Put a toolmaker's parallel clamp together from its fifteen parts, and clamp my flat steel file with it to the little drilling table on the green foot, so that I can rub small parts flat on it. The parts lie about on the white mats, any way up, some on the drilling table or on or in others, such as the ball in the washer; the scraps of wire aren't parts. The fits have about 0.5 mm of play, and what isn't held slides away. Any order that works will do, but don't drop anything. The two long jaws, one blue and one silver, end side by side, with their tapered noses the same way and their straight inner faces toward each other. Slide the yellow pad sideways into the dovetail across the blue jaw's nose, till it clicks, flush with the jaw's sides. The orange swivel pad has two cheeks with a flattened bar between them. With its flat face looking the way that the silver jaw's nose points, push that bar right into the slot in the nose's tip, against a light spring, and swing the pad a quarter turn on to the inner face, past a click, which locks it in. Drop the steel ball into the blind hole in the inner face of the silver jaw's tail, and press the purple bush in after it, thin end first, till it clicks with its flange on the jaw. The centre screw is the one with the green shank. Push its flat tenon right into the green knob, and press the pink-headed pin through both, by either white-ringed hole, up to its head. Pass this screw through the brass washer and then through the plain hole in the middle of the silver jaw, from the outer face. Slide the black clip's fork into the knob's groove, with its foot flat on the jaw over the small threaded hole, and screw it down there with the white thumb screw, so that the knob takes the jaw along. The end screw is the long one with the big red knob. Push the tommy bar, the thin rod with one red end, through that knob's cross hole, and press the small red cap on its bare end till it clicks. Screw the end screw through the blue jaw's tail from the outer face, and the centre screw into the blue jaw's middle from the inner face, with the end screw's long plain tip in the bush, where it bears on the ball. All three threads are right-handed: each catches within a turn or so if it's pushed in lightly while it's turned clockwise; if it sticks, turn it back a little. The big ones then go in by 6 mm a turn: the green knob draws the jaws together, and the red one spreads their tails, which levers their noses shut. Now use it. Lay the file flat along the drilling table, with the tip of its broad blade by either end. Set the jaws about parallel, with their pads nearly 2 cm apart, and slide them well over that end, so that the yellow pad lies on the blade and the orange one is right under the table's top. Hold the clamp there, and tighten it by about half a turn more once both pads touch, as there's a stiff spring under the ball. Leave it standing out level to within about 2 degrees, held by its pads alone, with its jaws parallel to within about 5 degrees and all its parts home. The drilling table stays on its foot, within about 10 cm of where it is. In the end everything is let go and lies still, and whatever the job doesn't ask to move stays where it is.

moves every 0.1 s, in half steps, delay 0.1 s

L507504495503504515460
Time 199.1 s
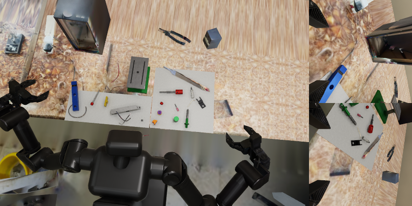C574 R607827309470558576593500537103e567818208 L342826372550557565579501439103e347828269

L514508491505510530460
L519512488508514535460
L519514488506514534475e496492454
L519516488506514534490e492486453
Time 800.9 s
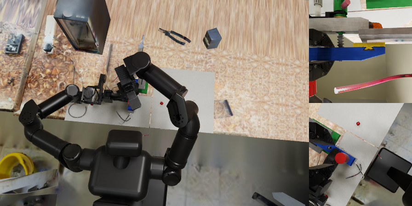C574 R468794343500600500408500460043e530731307 L471822349600502490502400499026e346796309

L500500510
L502498511
L502498511
L502498509
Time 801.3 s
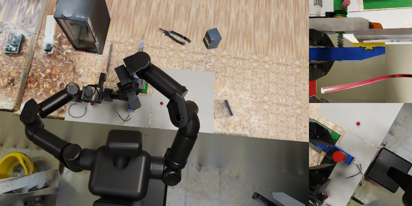C574 R468794343500600500408500460043e530731307 L471822351600502490502400499026e346796310

L500498508
L502498511
L502498511
L502498509
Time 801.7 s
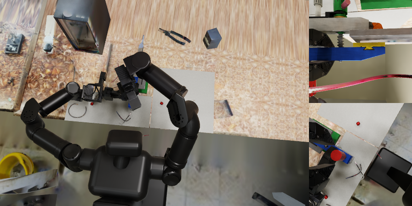C574 R468794343500600500408500460043e530731307 L471822353600502490502400499026e347796311

L501496504
L500496502
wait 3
L500500502
hold
hold
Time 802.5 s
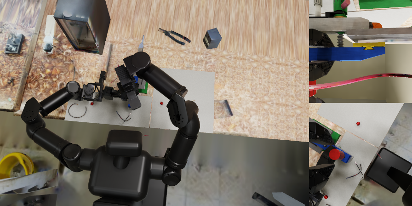C574 R468794343500600500408500460043e530731307 L472822354600502490502400499026e348796312

L500502500
hold
L500504498
L500504498
L500504498
L500506498
L500506500
L500506500
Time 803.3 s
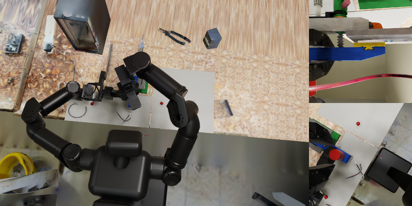C574 R468794343500600500408500460043e530731307 L471822354600502490501400499026e348796312

L500506500
L500506498
L500506498
L500506498
L500504498
L500504498
L500504498
L500504498
L500504498
R500508498
R500516498502500502500
R502518498 L500502498
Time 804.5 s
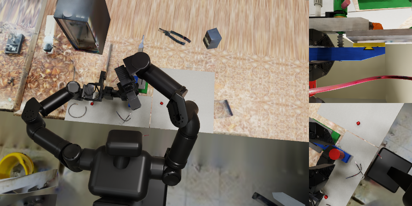C574 R468795343500600500408500460043e531731307 L472822354600501491501400499026e348796312

R504516499499500504500
R502516498 L500500500
R502512498
R502510498e514516509
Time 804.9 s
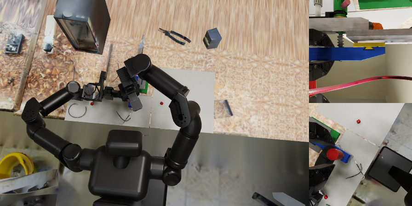C574 R468798343498600500408498460043e533732307 L472822354600501490501400499026e348797312

R502512498e516518510
R500514498
R500512498
R500510498
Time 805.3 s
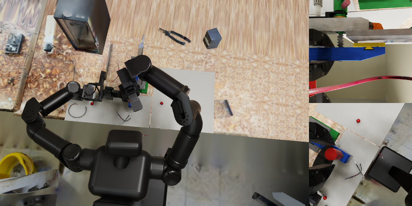C574 R468800343498600500408498460043e534734309 L472822354600502490501400499026e348796312

R500510498
R502506500
R502506500
R502508500e513514507
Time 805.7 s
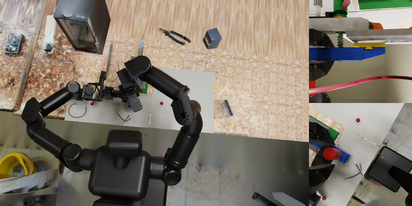C574 R468801343498600500408498460043e534735309 L472822354600502490502400499026e348796312

R502510500e512516509
R500512498
R502510498
R502510498
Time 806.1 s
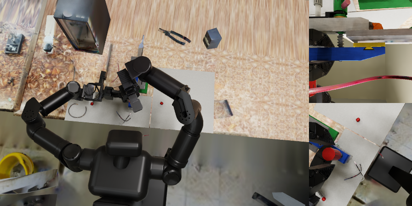C574 R468803343498600500408498460043e535737310 L472822354600502490502400499026e348796312

R502510500
R500506500
hold
hold
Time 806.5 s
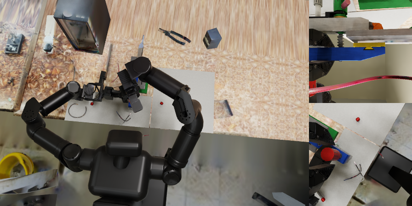C574 R468804343498600500408498460043e536737311 L472822354600502490502400499026e348796312

hold
hold
R503502497
R503502495
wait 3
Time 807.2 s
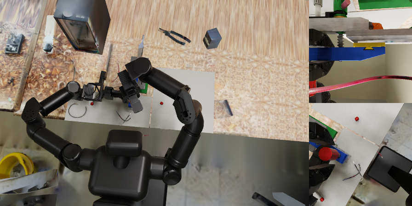C574 R468804343498600500408498460043e536737310 L472822354600502490502400499026e348796312

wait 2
R502500500502500500460
R502500500502500500460
R500498500500500500467
R502500502500500500471
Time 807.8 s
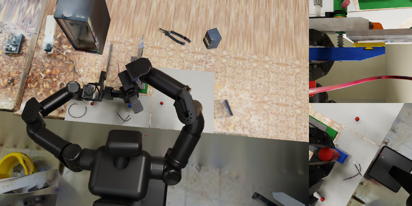C574 R468804343498600501408498460029e537737310 L472822354600502490502400499026e348796312

R502500502500500500471
R502500502500500500471
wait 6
R500500500498540500490
R500500500498580500490
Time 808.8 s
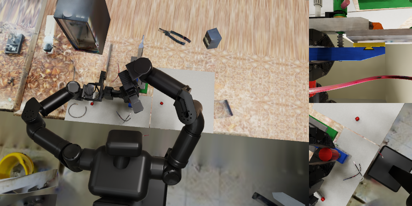C574 R468804343497600500406497466029e537736309 L472822354600502491502400499026e348796312

R504500499500592500490
R507500497500592498490
R505500497498594498490
R505500497498594498490
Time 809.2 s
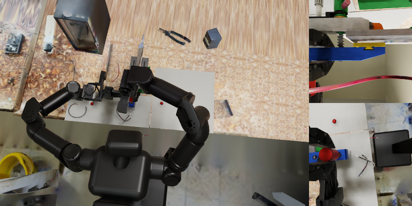C574 R468805343497600499405497532029e540727299 L472822354600502491502400499026e348796312

R505500497500592498490
R505500497500590498490e470470470
R504500499499590496490e463478483
R502502498498592498490
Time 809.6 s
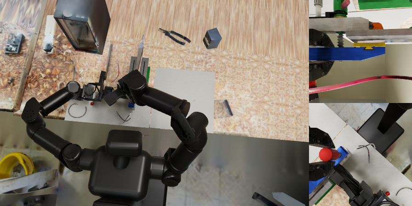C574 R468804343496600500448498585029e535719291 L472822354600502490502400499026e348796312

R502502500498592498490
R502500500499590496490
R502500500501552496490e469504511
R502500500501514496490e497508514
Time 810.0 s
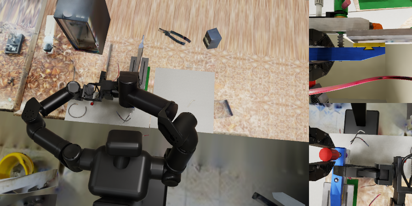C574 R468805343497600500508500600029e525716290 L472822354600502490502400499026e348796312

hold
hold
hold
hold
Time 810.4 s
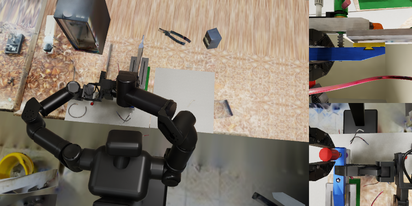C574 R468805343497600500512500599029e524717291 L472822354600502490502400499026e348796312

hold
hold
R502500500500500500514
R502500500500500500512
R502500500500500500511
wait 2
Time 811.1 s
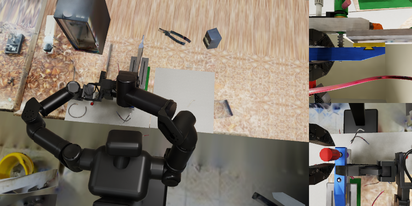C574 R469805343498600501512500599039e525717292 L472822354600502490502400499026e348796312

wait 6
R500500500502452500500
R500500500502404500500
R498506489500388500500
R500506490500390500500
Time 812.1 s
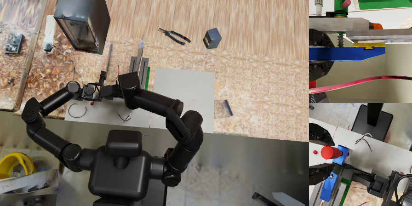C574 R468804344498600502467497594040e533720293 L472822354600502490502400499026e348796312

R502506492500390500500e564556543
R503506497500390500500e549566554
R497504497498390502500
R496502501500390502500
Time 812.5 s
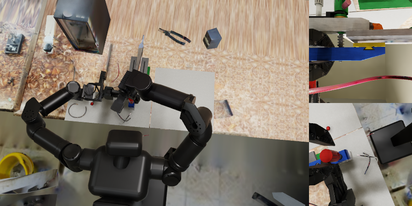C574 R469804343499600502407498538040e544730301 L472822354600502490502400499026e348796312

R493502503500390502500
R491502502500390502500
R491502504500436502500
R489502504499482504500e483508511
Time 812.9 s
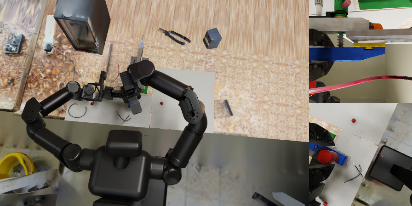C574 R470805342499600501406499465040e541741312 L472822354600502490502400499026e348796312

R494500501e492494498
hold
hold
R496498501
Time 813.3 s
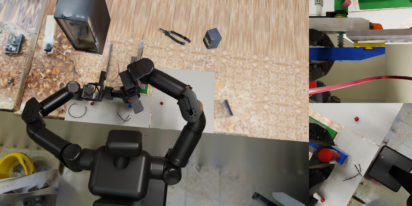C574 R469805343497600500408498461040e540742313 L472822354600502490502400499026e348796312

R496498501
hold
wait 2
R498498500500500500460
R500500500500500500460
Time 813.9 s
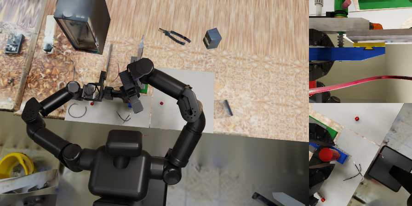C574 R468805343497600501408498461035e539742313 L472822354600502490502400499026e348796312

R500500500500500500470
R500500500500500500471
R500500500500500500471
R502500500500500500471
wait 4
R500500500500516500490
R500500500498532500490
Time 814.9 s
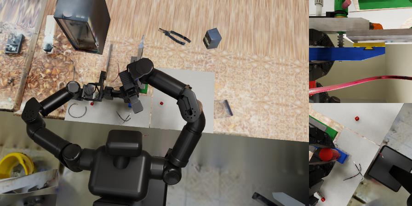C574 R468805343497600500407497463029e540741312 L472822354600502490502400499026e348796312

R502500498498560500490
R504500499498582500490
R504500499500588498490
R504500499500588498490e500442447
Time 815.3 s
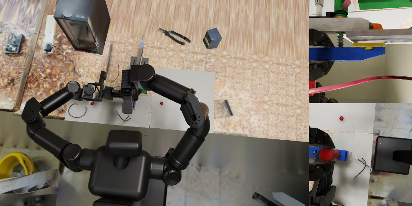C574 R468805343497600500401497510029e543735306 L472822354600502490502400499026e348796312

R505500497498588498490
R506502499498588498490
R502500498501564496490
R502500498501544496490
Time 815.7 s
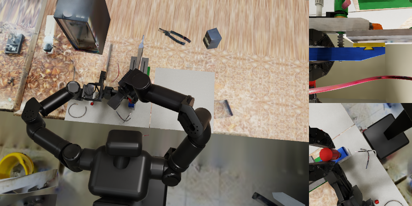C574 R468805343496600500426497567029e541725297 L472822354600502490502400499026e348796312

R502502498500560498490
R502502500498580500490
R502500500498586498490
R502500500498588498490
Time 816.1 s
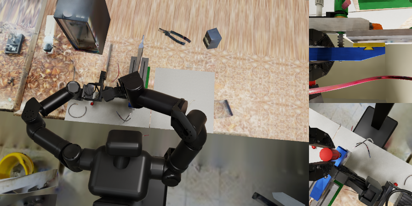C574 R468805343496600500467499595029e534721294 L472822354600502490502400499026e348796312

R500500500499586496490e450504519
R500500500498588498490e448508523
R500502500498566500490
R500500502498546500490
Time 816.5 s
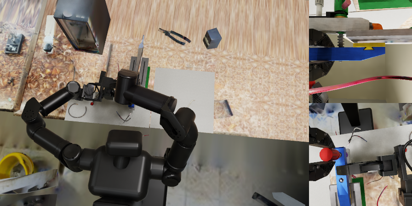C574 R468805343497600501529500596029e524720295 L472822354600502490502400499026e348796312

R500500502498522498490
hold
hold
hold
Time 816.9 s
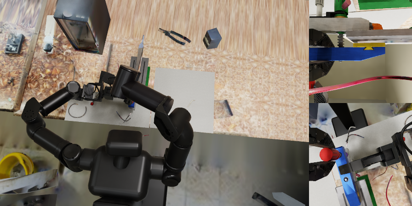C574 R468805343497600500542501591029e520719295 L472822354600502490502400499026e348796312

hold
R500500502500500500514
R500500502500500500512
R500500500502500500511
R498502498500500500505
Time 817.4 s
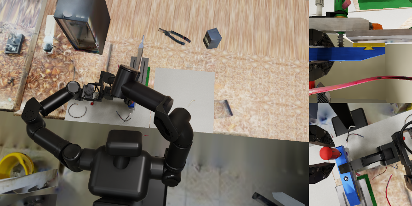C574 R468805343498600501542500591037e520719295 L472822354600502490502400499026e348796312

hold
hold
hold
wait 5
R500500498500452500500
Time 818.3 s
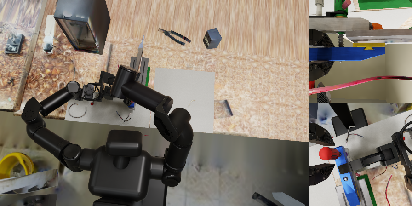C574 R468805343498600501542500591040e521720295 L472822354600502490502400499026e348796312

R500500500502406500500
R492502490500378502500e596524512
R499502487502364498500e597526506
R507502485503360497500e594536509
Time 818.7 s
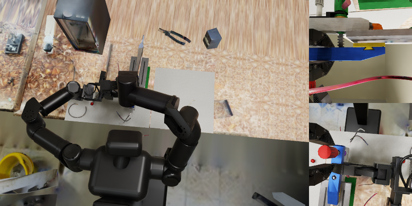C574 R467805345496600501489499599041e531723298 L472822354600502490502400499026e348796312

R513504487503368497500e581546521
R514508491500408498500
R512508494498446500500
R504504499500430500500
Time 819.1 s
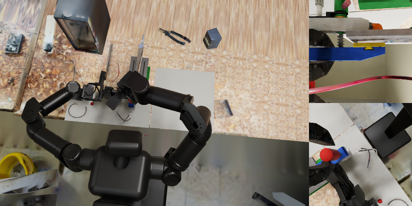C574 R468805343498600501423498564041e544730301 L472822354600502490502400499026e348796312

R502500502502400500500
R500500502500390502500
R498500502500390502500
R496502501502388502500
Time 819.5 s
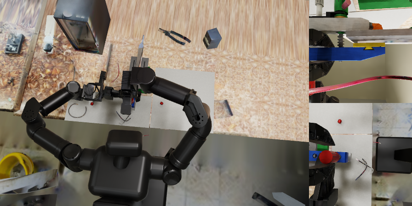C574 R469805343499600501400499499041e545739308 L472822354600502490502400499026e348796312

R493502503502384502500
R491502502500432502500e448512523
R491504502500478502500e473490502
R503498507
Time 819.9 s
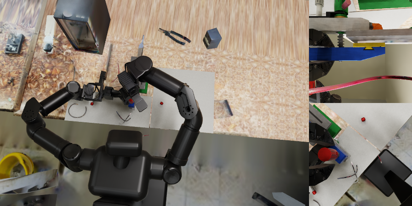C574 R468806342497600500418498443041e537747316 L472822354600502490502400499026e348796312

hold
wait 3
R497498497
R495498497
R497500497
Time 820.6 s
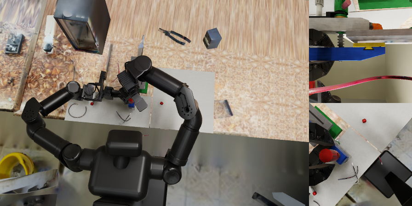C574 R468805343498600501418498443041e536746316 L472822354600502490502400499026e348796312

Re495488495
Re495488495
hold
hold
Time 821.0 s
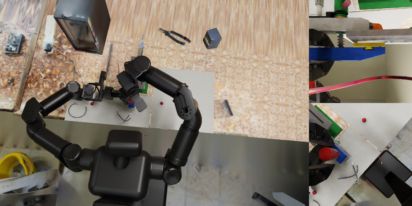C574 R468805342498600500418498443041e535744315 L472822354600502490502400499026e348796312

hold
R500500500500500500460
R500500500500500500460
R500500500500500500469
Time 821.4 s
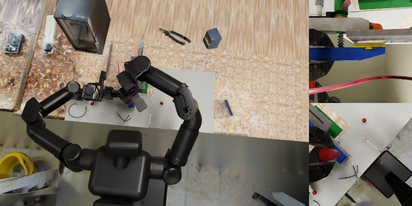C574 R468805342498600501418498443030e535744315 L472822354600502490502400499026e348796312

R500500500500500500471
R500500500500500500471
R500500500500500500471
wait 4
R500500500500516500490
R500500500500532500490
R502500498498548502490
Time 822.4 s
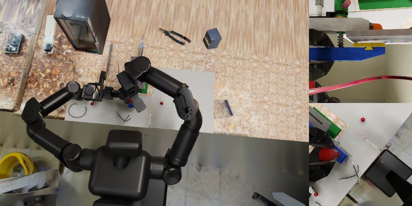C574 R468805342498600501414498449030e536743314 L472822354600502490502400499026e348796312

R502500498498560502490
R502500498498564500490e524454458
R502500498500562500490e516452457
R504500499500562500490
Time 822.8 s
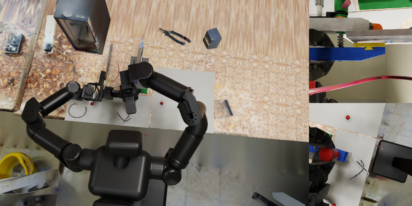C574 R468805343497600500401497490030e541736308 L472822354600502491502400499026e348796312

R504500499500564500490
R502500498500564500490
R502500498500562500490
R502500498498552500490
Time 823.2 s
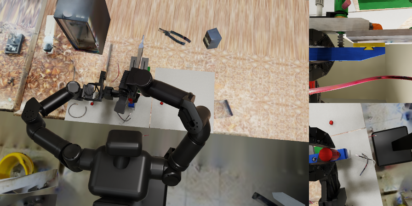C574 R468806343497600500407497537030e542728300 L472822354600502491502400499026e348796312

R500500498500540498490
R500500498500546498490
R502500498498556500490e485482484
R502500498498560500490e482484488
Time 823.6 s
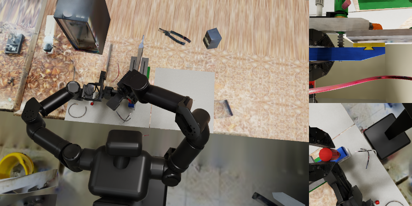C574 R468806343497600500427498568030e539723296 L472822354600502491502400499026e348796312

R500500498500560498490
R500500498500560498490
R500500498498558498490
R500500498498550500490
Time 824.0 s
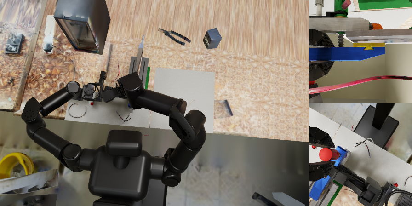C574 R468806343497600501464498593030e534720294 L472822354600502491502400499026e348796312

R500500498500542500490e483504511
R500500498498540500490e486508517
R498500498498540500490
R498500498498540500490
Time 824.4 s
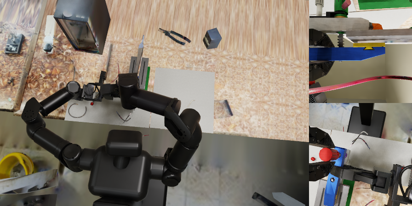C574 R468806343497600501496499600030e529720295 L472822354600502491502400499026e348796312

R500500498498538500490
R500500498498540500490
R498500498498540500490e472500504
R498500498498522500490
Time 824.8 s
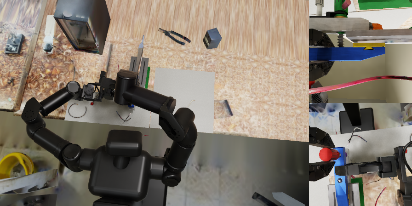C574 R468806343497600501525500597030e524720295 L472822354600502491502400499026e348796312

R500500498498506500490
hold
hold
R500500498498516502490
R500500498498532502490
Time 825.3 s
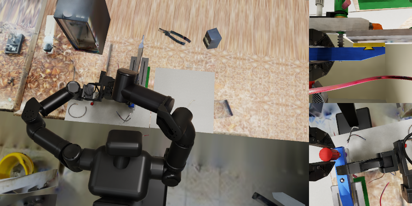C574 R468806343498600501533500594030e521719295 L472822354600502491502400499026e348796312

R500502498498538500490
R498502498498538500490
R500502498500522500490
R500500498500506500490
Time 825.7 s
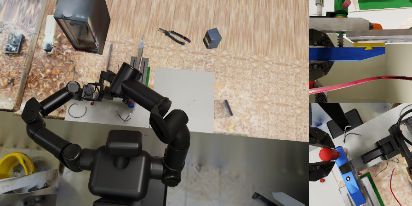C574 R468806343497600501555501584030e516718293 L472822354600502490502400499026e348796312

hold
hold
hold
L500500500500500500514
L500500500500500500507
